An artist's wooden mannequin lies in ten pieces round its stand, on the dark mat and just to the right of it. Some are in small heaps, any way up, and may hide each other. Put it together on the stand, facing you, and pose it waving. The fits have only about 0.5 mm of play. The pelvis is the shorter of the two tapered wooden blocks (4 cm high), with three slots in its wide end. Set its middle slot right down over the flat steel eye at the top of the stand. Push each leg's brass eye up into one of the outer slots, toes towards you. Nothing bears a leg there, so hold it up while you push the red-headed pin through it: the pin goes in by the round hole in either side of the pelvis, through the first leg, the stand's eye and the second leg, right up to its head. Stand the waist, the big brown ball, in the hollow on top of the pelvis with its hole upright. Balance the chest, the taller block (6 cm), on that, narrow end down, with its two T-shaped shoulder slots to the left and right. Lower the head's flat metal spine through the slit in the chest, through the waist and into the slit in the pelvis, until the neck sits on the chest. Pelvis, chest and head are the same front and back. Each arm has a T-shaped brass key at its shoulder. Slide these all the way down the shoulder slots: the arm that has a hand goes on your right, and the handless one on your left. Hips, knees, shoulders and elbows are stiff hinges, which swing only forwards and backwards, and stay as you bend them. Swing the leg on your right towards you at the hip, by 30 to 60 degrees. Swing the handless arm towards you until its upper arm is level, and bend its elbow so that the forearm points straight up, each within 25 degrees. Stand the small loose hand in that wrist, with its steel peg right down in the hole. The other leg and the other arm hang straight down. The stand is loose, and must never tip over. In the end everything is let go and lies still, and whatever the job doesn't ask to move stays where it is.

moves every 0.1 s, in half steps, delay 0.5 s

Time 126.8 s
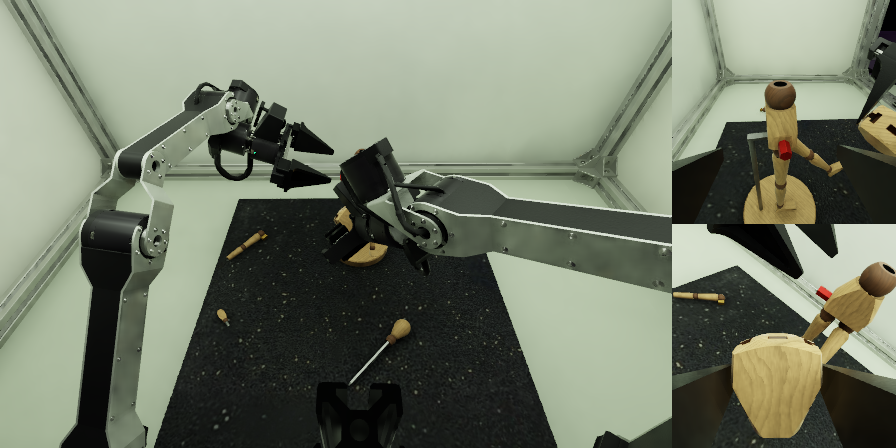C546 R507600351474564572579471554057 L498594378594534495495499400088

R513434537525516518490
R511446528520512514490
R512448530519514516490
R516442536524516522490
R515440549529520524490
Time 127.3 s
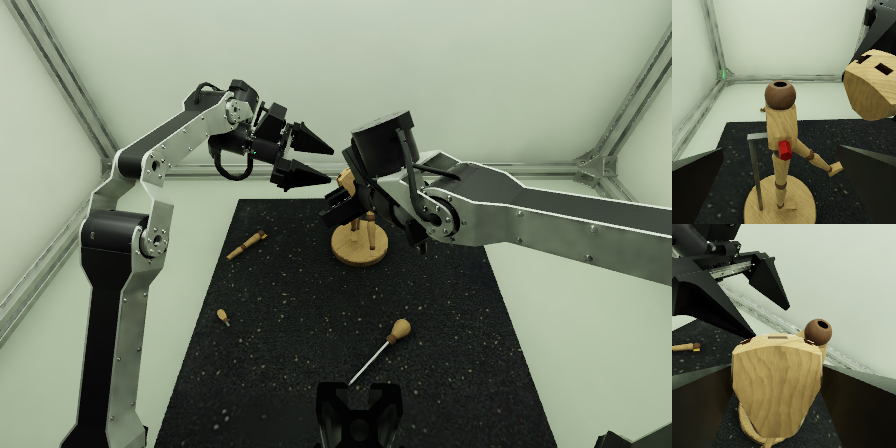C546 R508586359475547585588474540057 L498594378594534495495499400088

R514454551527520524490
R506486556524518522490
R502508555520516521490
R500522543512512513490
R502536529506508507490
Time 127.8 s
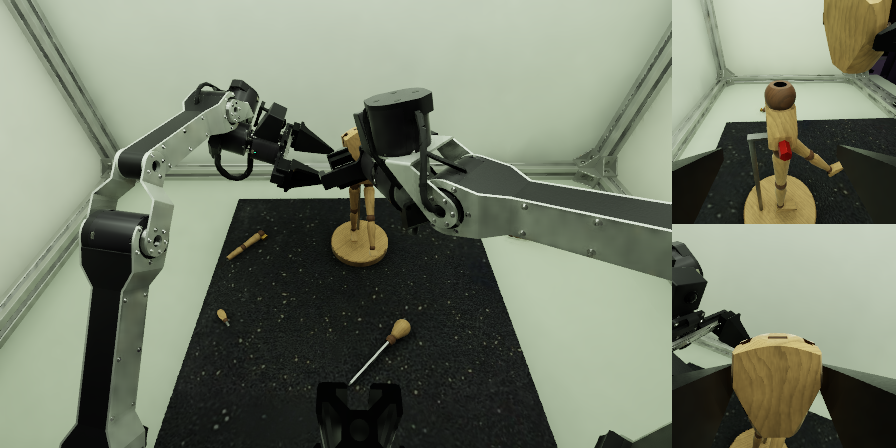C546 R511570367481524595596483524057 L498594378594534495495500400088

R503536519505506504490
R505536515503506503490
R506530513503504503490
R505528510
R505524509502504501490
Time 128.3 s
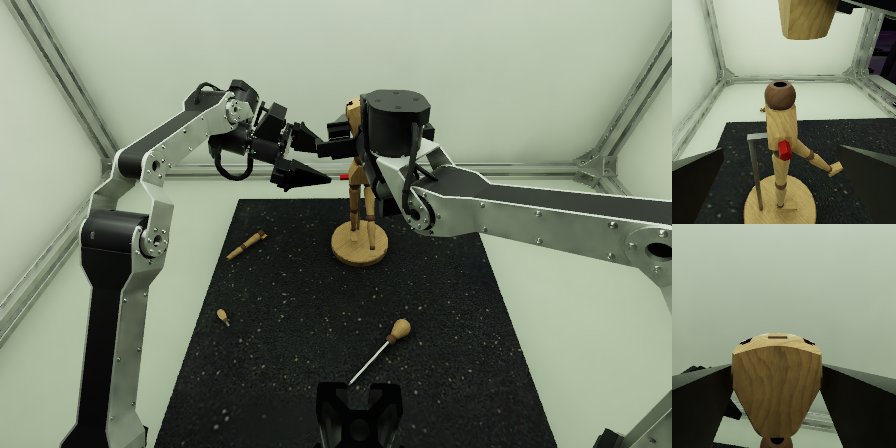C546 R511568376488507599599496512057 L498594378594534495495500400088

R505522509504504501490
R505522509503504503490
R504520506
R505514504
R506506502
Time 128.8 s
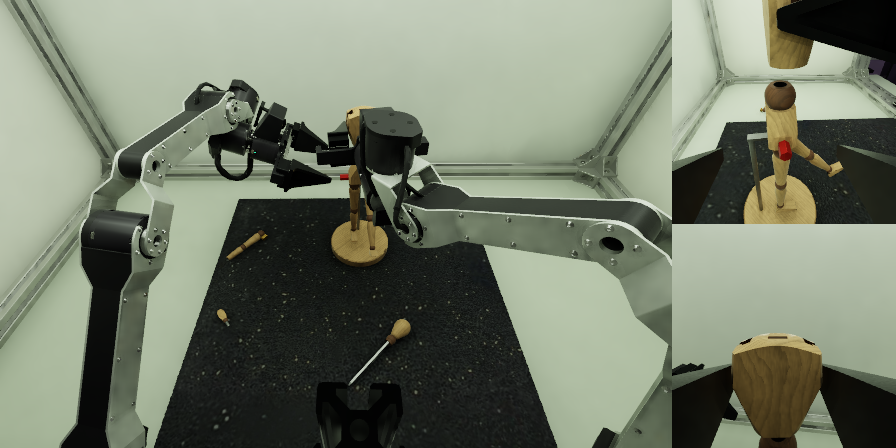C546 R512573379491503600600499509057 L498594378594534495495500400088

R506504502
R506502502
R504502501
hold
hold
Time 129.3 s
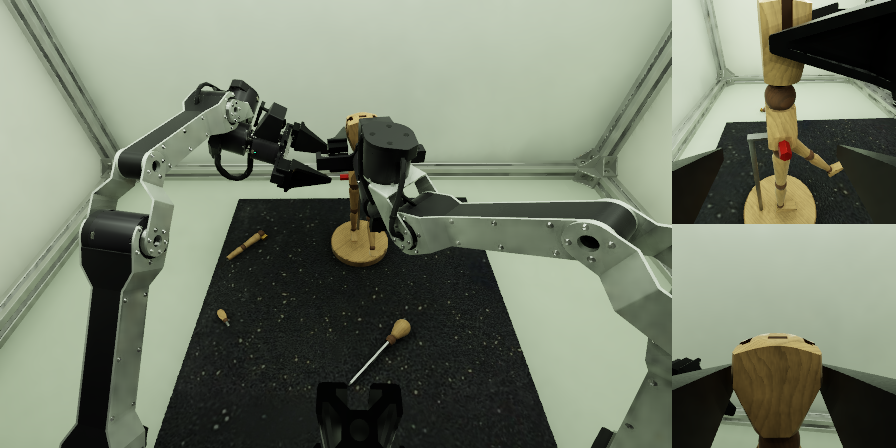C546 R512576380492501600600500508057 L498594378594534495495500400088

hold
R500504500
R500506500
R499508502
R499508502
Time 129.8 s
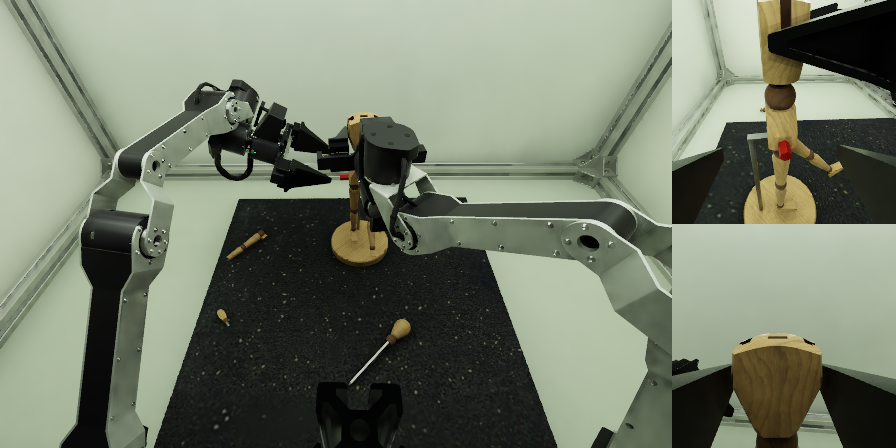C546 R512576380492501600600500508057 L498594378594534495495500400088

R500506500
hold
R498504499
R498504499
R498508499
R498510499
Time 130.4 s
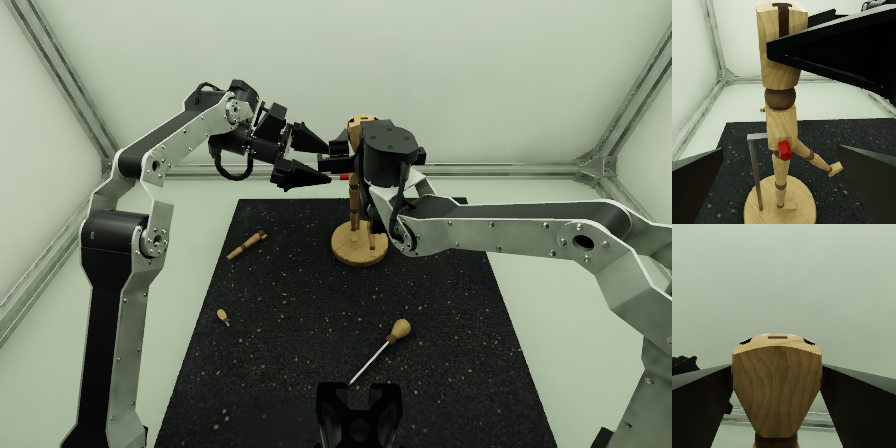C546 R512577381492501600600500508057 L498594378594534495495500400088

R498508499
hold
hold
hold
hold
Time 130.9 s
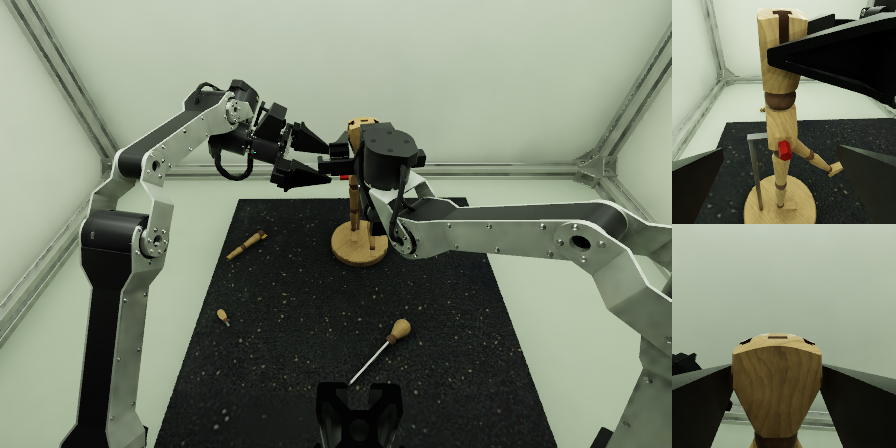C546 R513578380492501600600500508057 L498594378594534495495500400088

hold
hold
R500502500500500500520
R500502500500500500520
R500502500500500500515
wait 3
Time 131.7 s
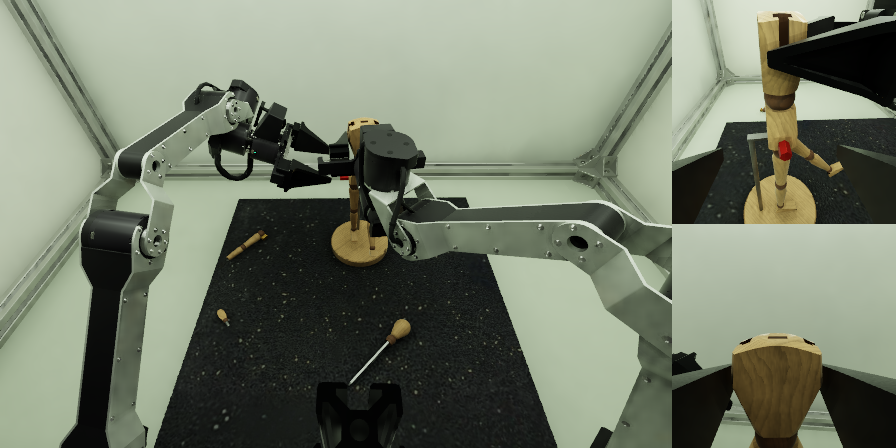C546 R513579381492501600600500508061 L498594378594534495495500400088

hold
L500500485496496509492
L499500470492492520492
R501496481 L496496449489488528484
R501496464 L492494439488484530484
R500496451 L484498431490482531484
R498492445 L479500427490482531487
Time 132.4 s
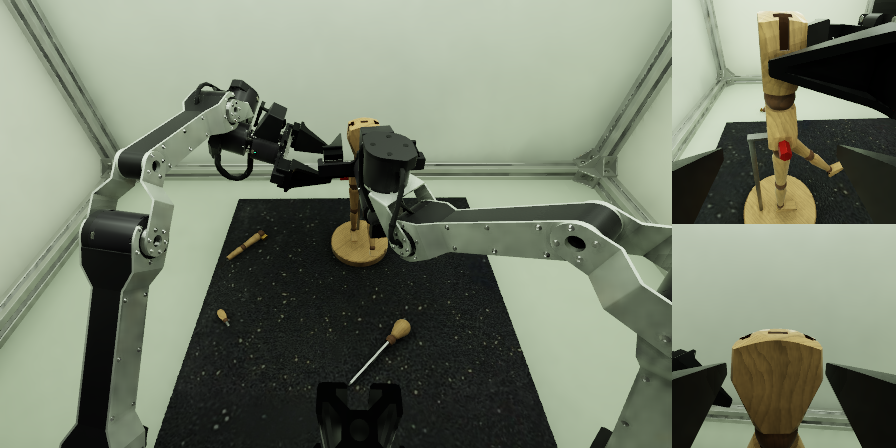C546 R512579381492501600600500508076 L498595378593536496496499400085

R502492445 L479506427490482531491
R504492446 L480512430490480531500
R531490454494498500500 L485520434488480530500
R556488462484498498500 L492526439486482529500
R547482478489500500500 L496518462491490518500
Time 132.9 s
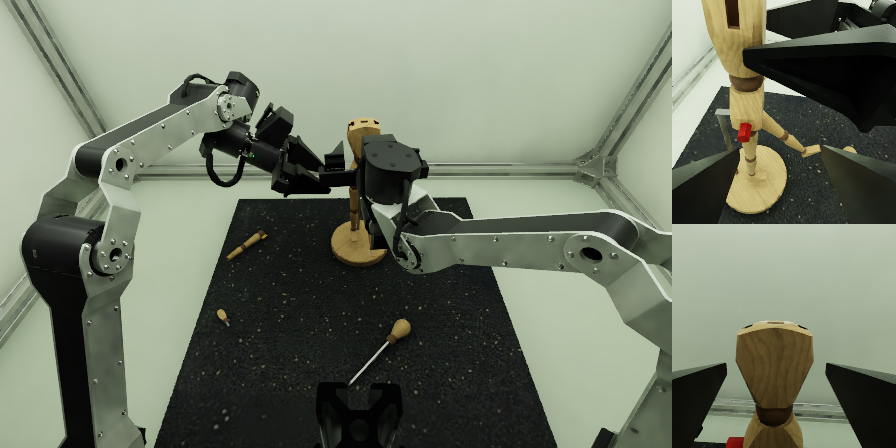C546 R513580374494501600600500506076 L495596365581559503511489401058

R554478476491502501500 L503518471492492514500
R557490469485500500500 L501524475491488518500
R570498463481500499500 L508526469488488519500
R572492460485502500500 L514526471488488519500
R571498457485504500500 L517528474488488519500
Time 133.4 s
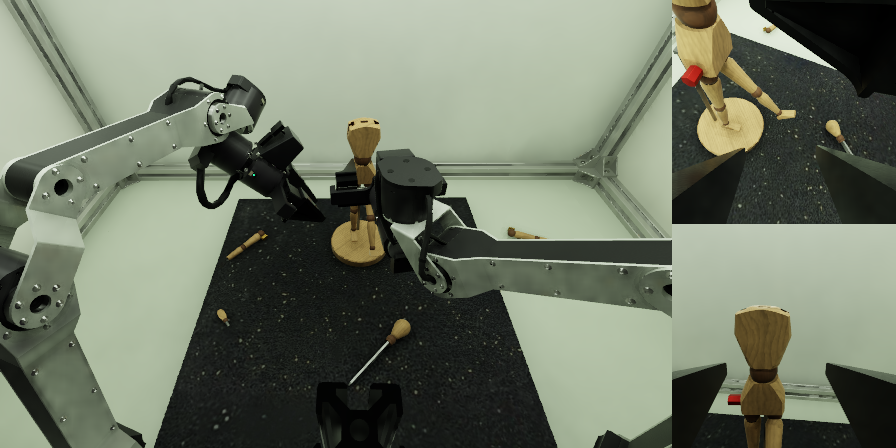C546 R520580364493509599600499507076 L493600351565576508528485405054

R567504455483502500500 L519530473488488519500
R566508457483502500500 L525532475489488522500
R569510461484504498500 L530536478489488523500
R569512463484506498500 L535538477489490522500
R570516463482506497500 L540538479491490522500
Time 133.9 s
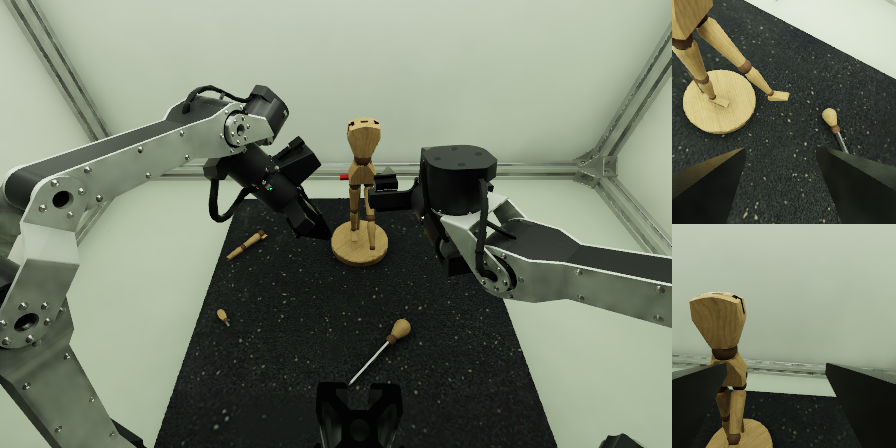C546 R534582356495525597600499506076 L495605346552585508542483411054

R570518465480506496500 L546540477491490522500
R569518467483506495500 L550540477491490522500
R569518467483506495500 L551542473495490524500
R572522466478506496500 L554544472497490525500
R571522468478506496500 L556544468498490523500
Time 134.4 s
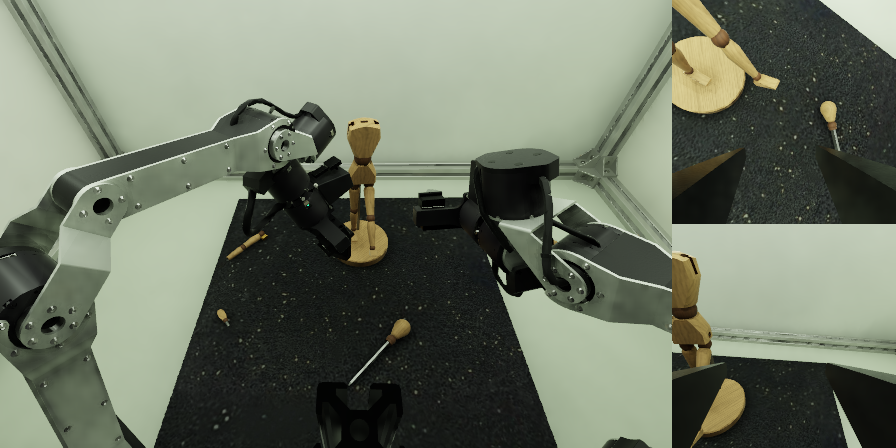C546 R547587348498539592600497504076 L501612341537593506553484417054

R570518470480506496500 L552546467499490523500
R571514468479506498500 L551546464504490523500
R571512468479506498500 L550544462505492521500
R570510465478506500500 L541552467506494517500
R568508464480506503500 L531560476505494515500
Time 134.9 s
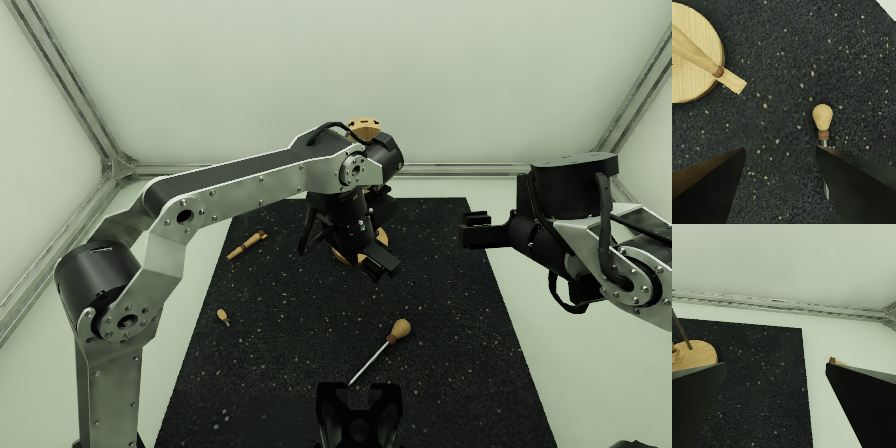C546 R565595340504558582600492500076 L515621333517598504565492425054

R565506466481508503500 L523560481506496513500
R546500477490506503500 L513542488503498510500
R533498476491506505500 L506520496
R526498474493504508500 L501506503
R525496475493504506500 L499500504
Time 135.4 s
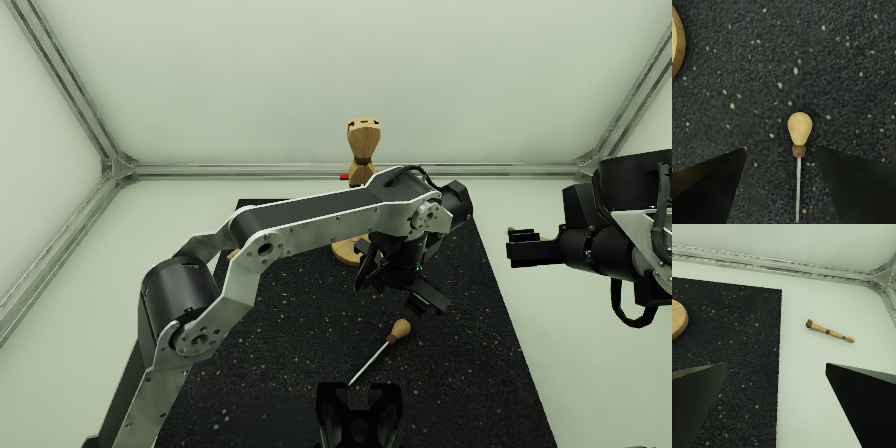C546 R580600331506573568600491500076 L525632325502600509571505430054

R521494478496502505500 L497500503
R517494483496502505500 L497502503
R514496486 L497502503
R511496487497502503500 L497500503
R510498487
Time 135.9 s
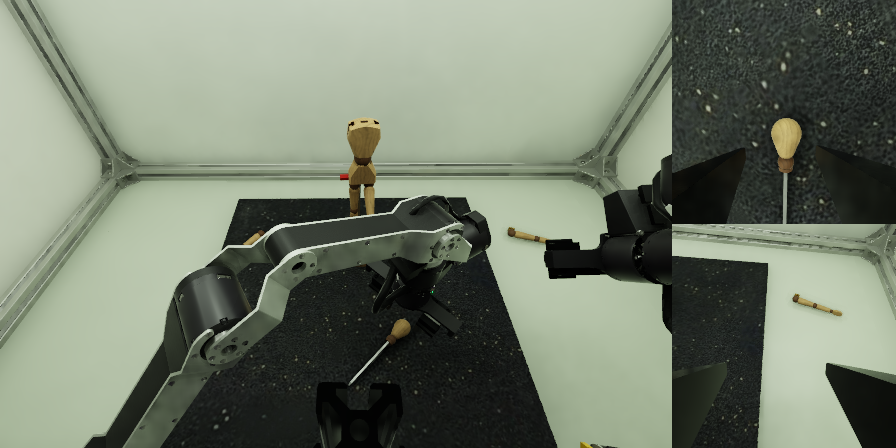C546 R588601326506579562600495496076 L527637323498599510571509430054

R511496487497500503500
R509496488
R507496494
hold
hold
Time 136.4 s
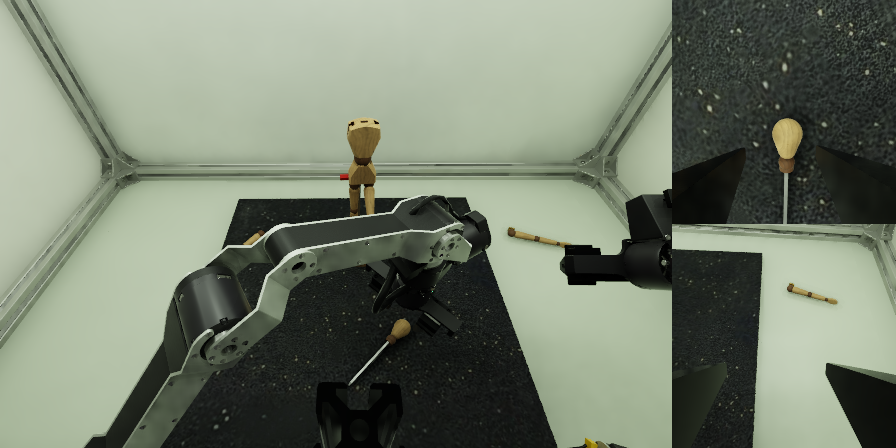C546 R591601322505581558600498495076 L527637323498599510571509430054

hold
hold
hold
hold
hold
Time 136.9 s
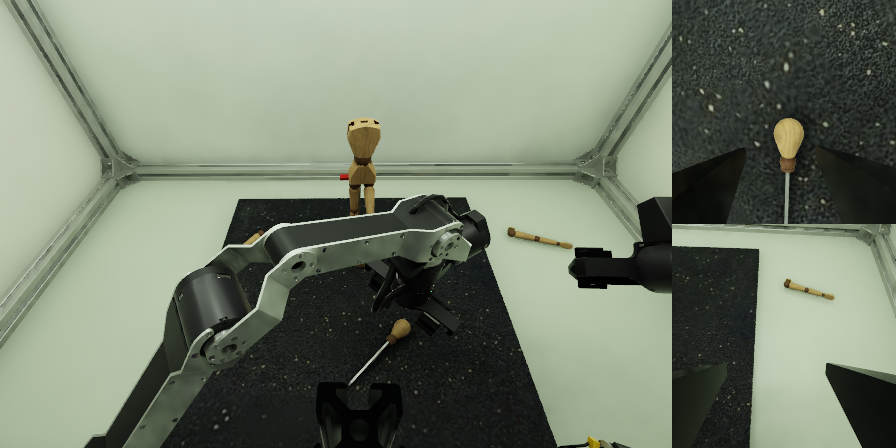C546 R593601320504582557600499494076 L527637324497599510571509431054

hold
L503520499496502494500
L505534498489504489500
L501540496487506490500
L500534496490506494500
L502526494491504494500
L501522496494504498500
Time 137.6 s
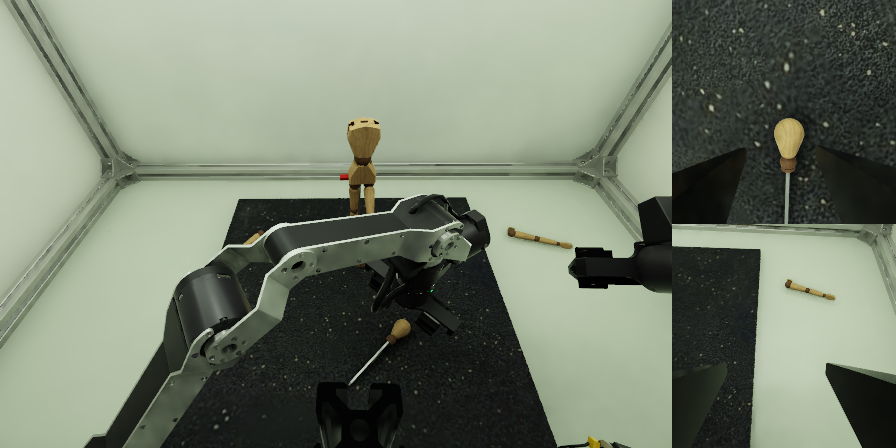C546 R593600320504582558600499495076 L527637324498599511571509431054

L501520498
L501518498
L501520496
L501520496
L500520496
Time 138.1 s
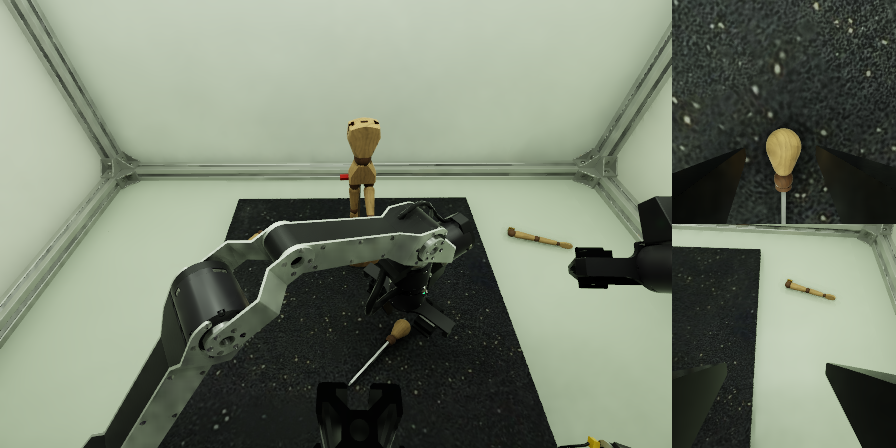C546 R593600320504582558600499495076 L528643324505600504570499428054

L500514496
L501508496
L501504496
L501504496
L501502496
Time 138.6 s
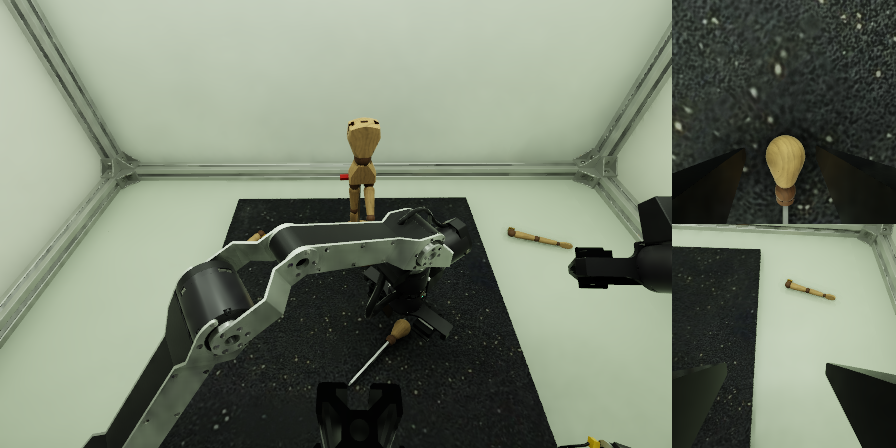C546 R593600320504582558600499495076 L528647324505600504570499428054

hold
hold
hold
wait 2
L500500500500500500492
L500500500500500500492
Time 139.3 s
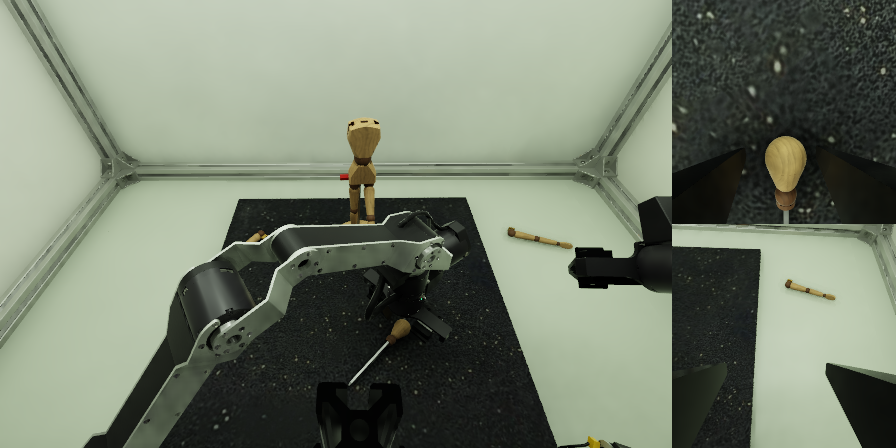C546 R593600320504582558600499495076 L528648324505600503569499428054

L500500500500500500484
L500500500500500500484
L500500500500500500484
L500500500500500500484
L500500500500500500484
L500500500500500500492
L500500500500500500492
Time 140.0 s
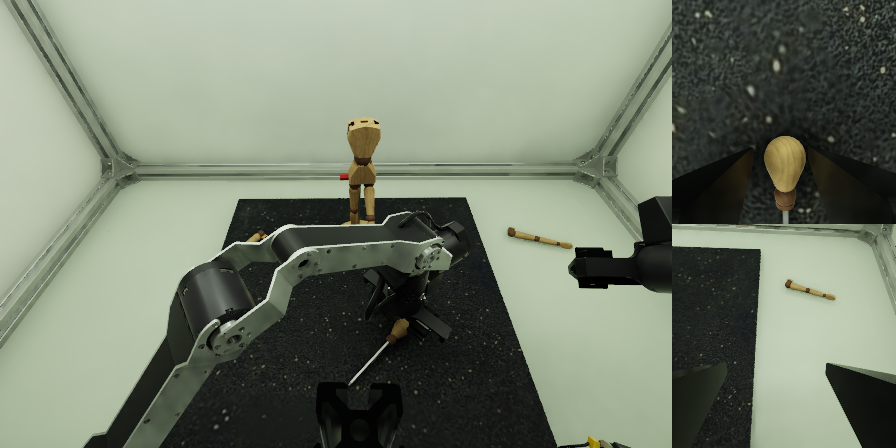C546 R593600320504582558600499495076 L528648324505600503569498428034

L500500500500500500492
hold
hold
hold
R471504502505502510492 L502472501
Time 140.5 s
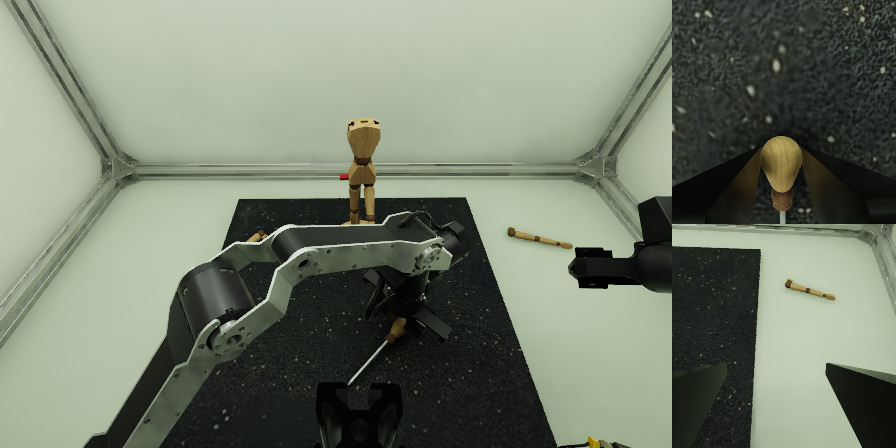C546 R593600320504582558600499495076 L528648324505600503569498428030

R444508501507504520492 L503446503
R422514495509500525484 L500424506499494491490
R418514491509498525484 L499412508498490482490
R431512490507498520484 L490422509496488483490
R430512487506498522484 L482436508494486483490
R427516484507500526484 L478448506492482477490
R439516485505498521490 L479462505493484480490
R439518487505498519500 L476462506495484481490
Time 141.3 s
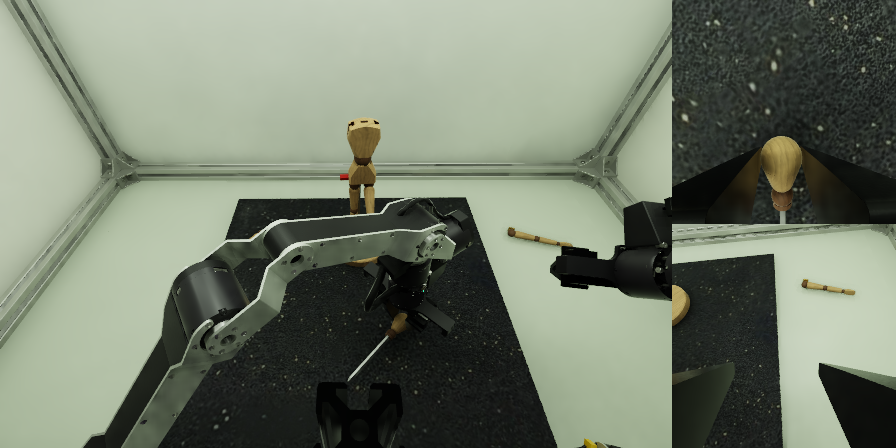C546 R581602320493579561598516491057 L528638323509600501570494429030

R433520491506500524500 L478464502494484478490
R433522489505496521500 L478466502493486480490
R433522491503496520500 L474466500493486480490
R428522493504498523500 L475466499494486478490
R428524491505498521500 L473468498494486478490
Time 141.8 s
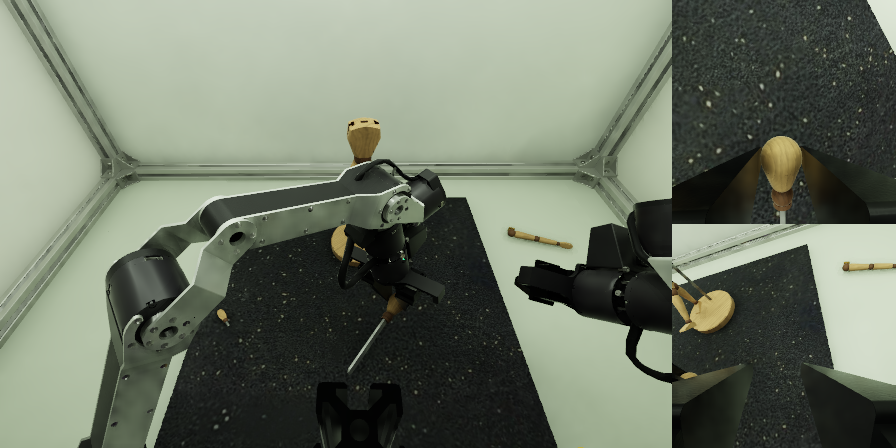C546 R567605318480574564594534490037 L525627325523597496575480437030

R425526488505496521500 L483478500496490488490
R422524486506496524500 L491490501499494497490
R429522485504496523500 L497496501
R430524477502496522500
R427522471502500527500
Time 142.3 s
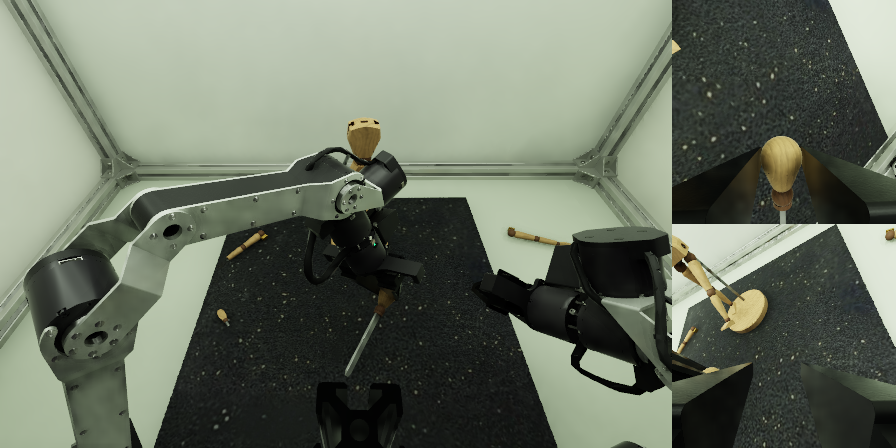C546 R552609317467566567584553490037 L520620324541591493576462447030

R440520472501496520500
R449520467500494517500
R458516470499498519500
R457514468499496519500
R472516478497498512500
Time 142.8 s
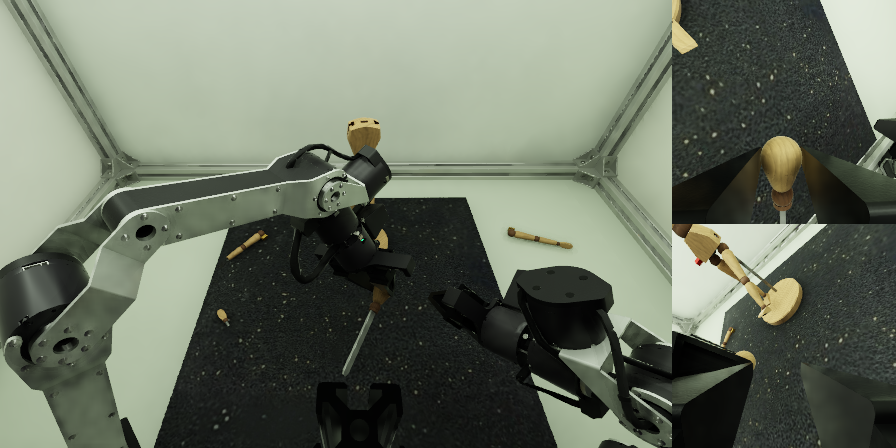C546 R535611315455553572570571492037 L519618325544590494576459449030

R475516486497498507500
R479516494498500506500
R480516496498498506500
R484518496499498504500
R486516497497500503500
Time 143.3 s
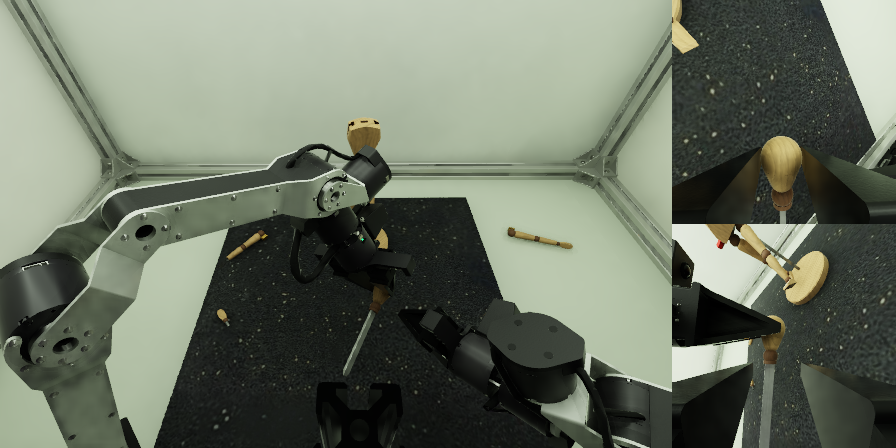C546 R523613308444543571555583494037 L519618325544589494576459450030

R484516496497500503500
R486514499498500506500
R488514497
R495514496
R499510497
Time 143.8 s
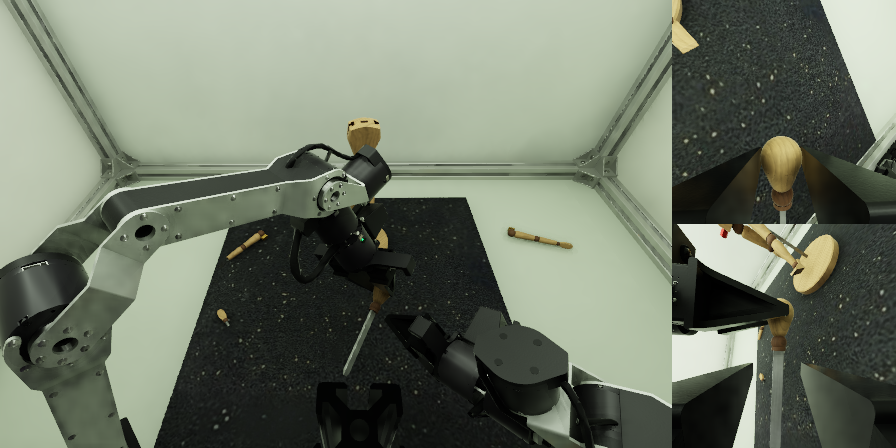C546 R519614308441540570550586493037 L519618325544589494576459450030

R501506498
R501506498
R501504498
R503506499
R503504499
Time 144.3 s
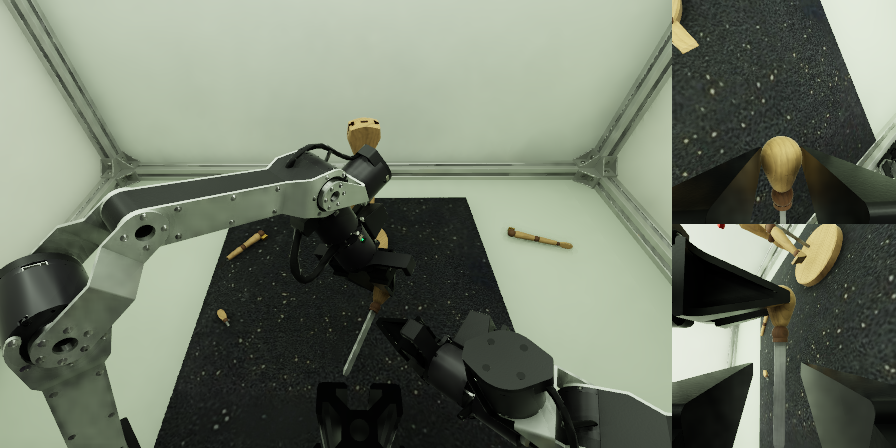C546 R516616308440539570548587493037 L519618325544589494576459450030

hold
hold
hold
R489506511499500497500
R481508521
R480512524496500494500
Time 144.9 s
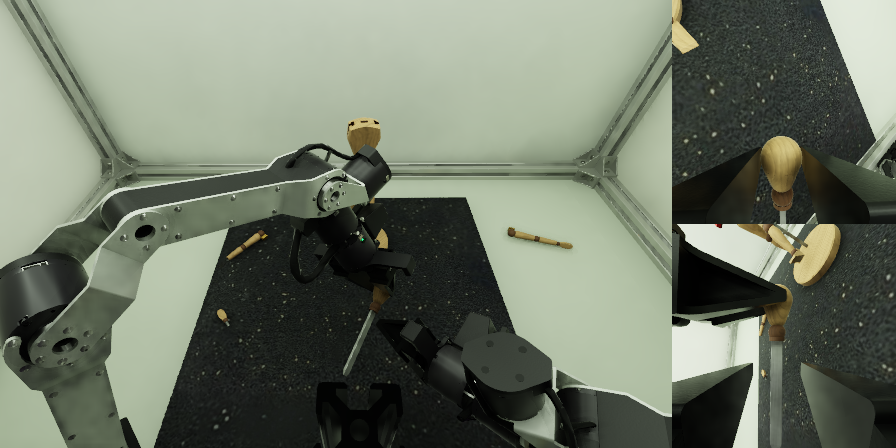C546 R516616308440539570548587493037 L519618325544589494576459450030

R482512523497500492500
R486508520498500495500
R490506513
R491504512
R491504512
R492502510
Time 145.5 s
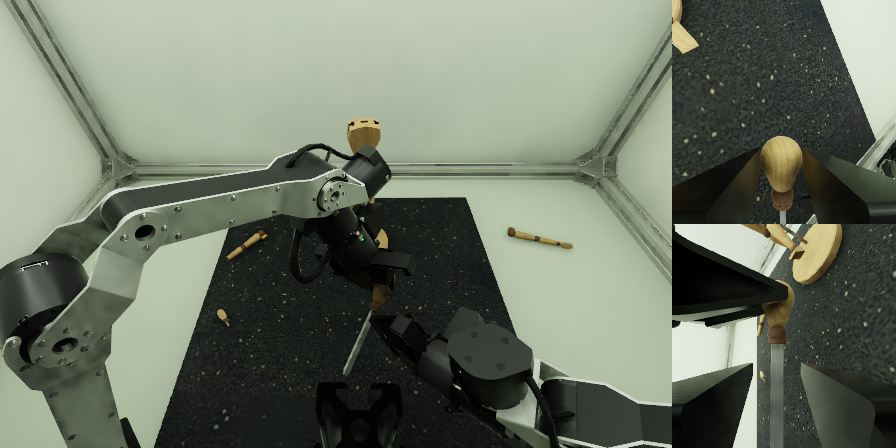C546 R514618311441542569550586491037 L519618325544589494576459450030

R492504510
R491504512
R492502510
R495500507501500498492
R497498503501500498492
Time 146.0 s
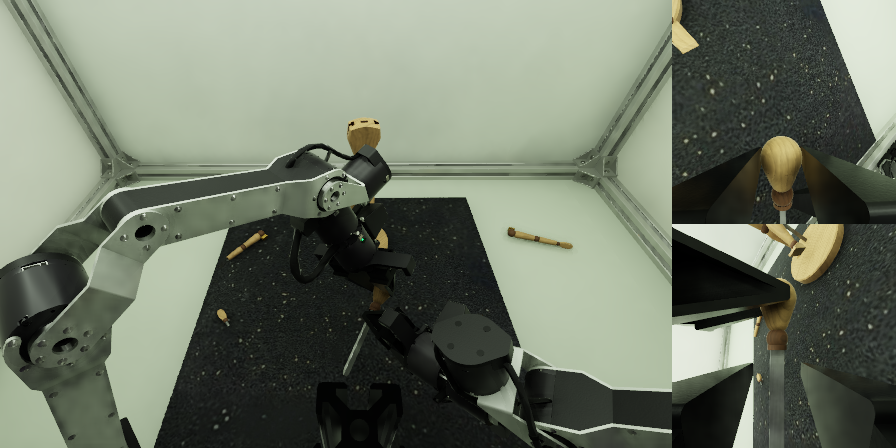C546 R512619313442543569551586490037 L519618325544589494576459450030

R499496504500500500484
R499496504500500500484
R499498504500500500485
R499498502502500501489
R499500502500500500491
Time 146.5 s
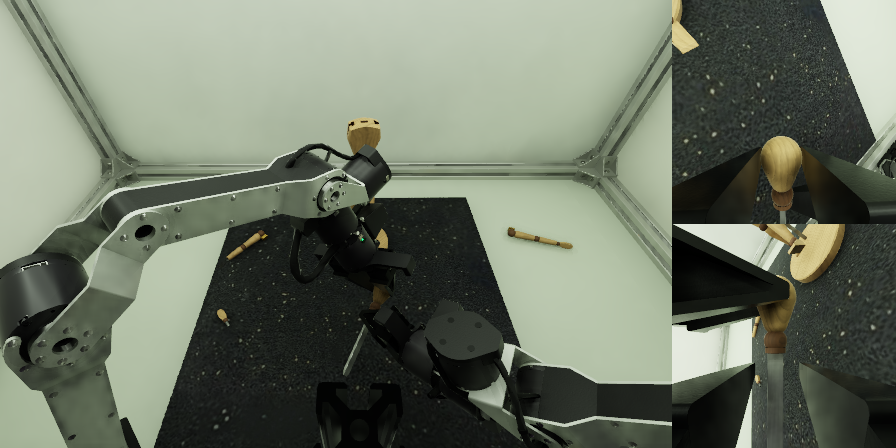C546 R511620314442543569551585490029 L519618325544589494576459450030

R500498500500500500492
R500498500500500500495
R500498500502500501495
hold
hold
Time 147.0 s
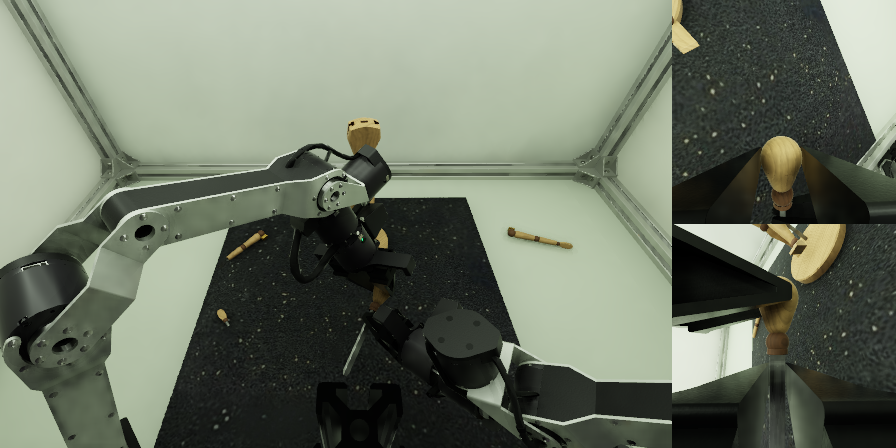C546 R511620314442543569551585490011 L519618325544590494576459450030

hold
hold
L500500500500500500520
L500500500500500500520
L500500500500500500514
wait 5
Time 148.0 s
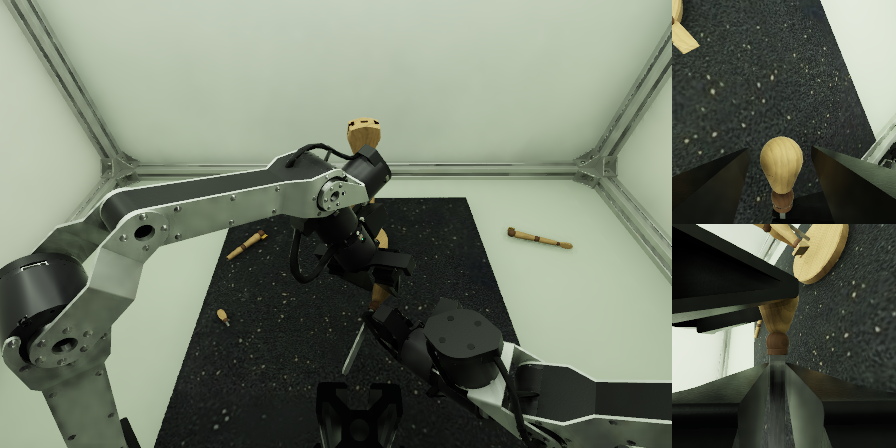C546 R510620314441542569551586491011 L519618325544589494576459450048

hold
L493486502
L485470500
L481458503
L482450508
R500502500500500504490 L480448507
R500504500503498508490 L481450505502500501500
R501508498503498508490 L485458505
R503510499 L497474501510498513506
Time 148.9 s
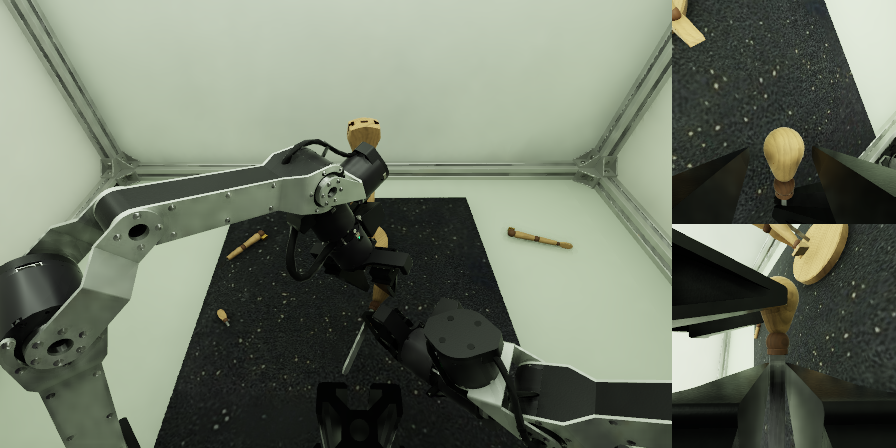C546 R510620315442542569551586491011 L516615324543590493577460451048

R501506498 L505486498514496525506
L516498491512498520500
L519512495506500511500
L511518500503500508500
L506518500503498508500
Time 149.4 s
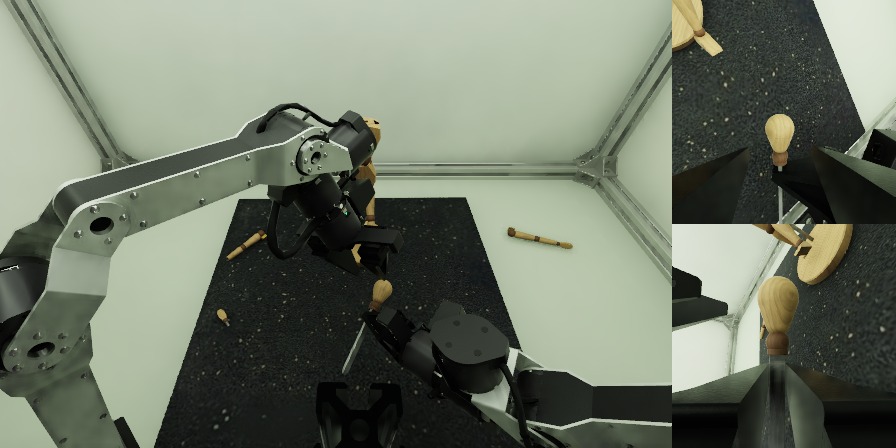C546 R511620314440538570547588493011 L512606325541591495578462451050

L510516497504498506500
L510516497504500506500
L510514497504500506500
L505512498
L503506499
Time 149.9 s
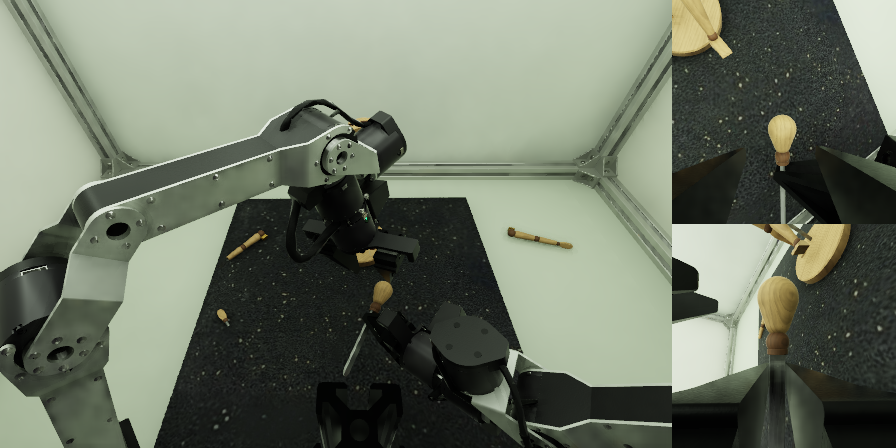C546 R511620314440538570547588493011 L514607324529596502584476451054

hold
hold
hold
L506516502
L510530502498500499500
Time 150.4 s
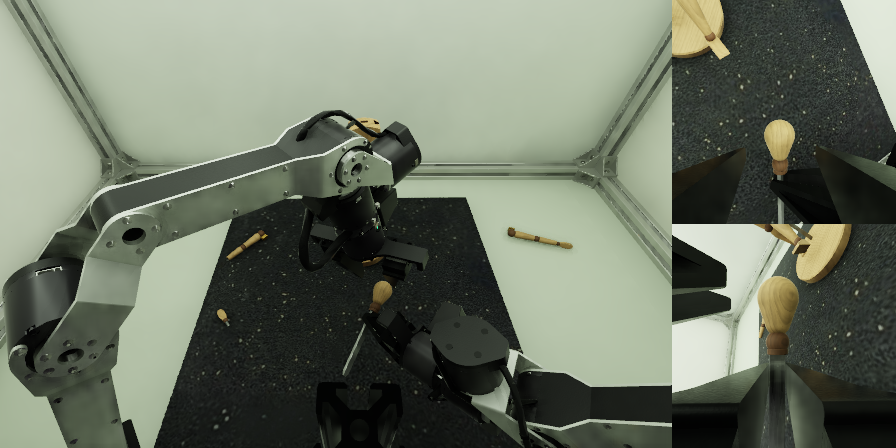C546 R510620314439538570547588493011 L516609324526596505585480451054

L509536499
L505532498
L505524498
L505516498
L504514500
L504516500
L504518500
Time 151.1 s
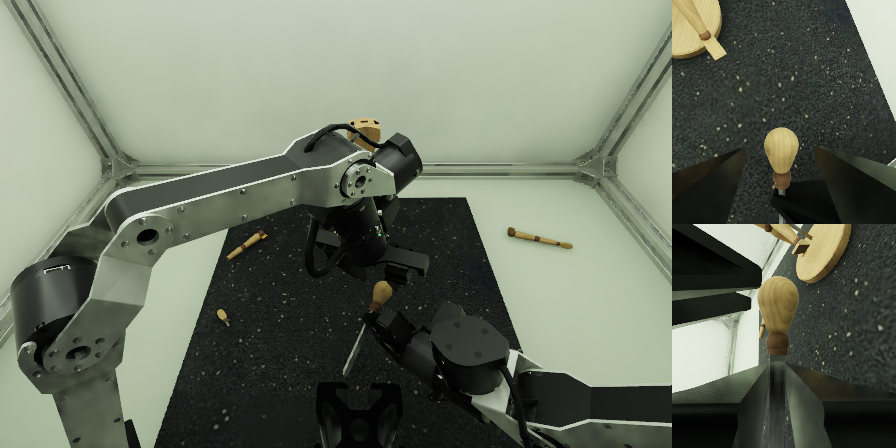C546 R510620314439538570547588493011 L517614325526596506585480451054

L503518497
L503512497498500499492
L501506496498500499492
L501502498500500500484
L501500498500500500484
